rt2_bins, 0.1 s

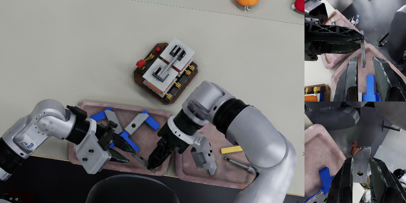R 169 -7 80, -68 48 -55, -52 21 83, 20. L 176 45 99, -22 -82 -52, -75 49 -45, 19. Camera 84 -18 916, 24 3 -97, 14 -99 0

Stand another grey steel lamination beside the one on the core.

0 128 128 128 128 128 128 255 128 126 127 129 128 129 193
